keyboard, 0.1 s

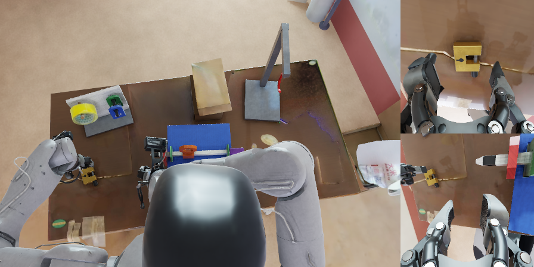R -159 1016 256, -37 81 46, 92 39 5, 39. L -435 1158 299, -4 100 8, 93 1 36, 71. Camera 1224, 1 93 35, 100 -1 0

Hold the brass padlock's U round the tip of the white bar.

-
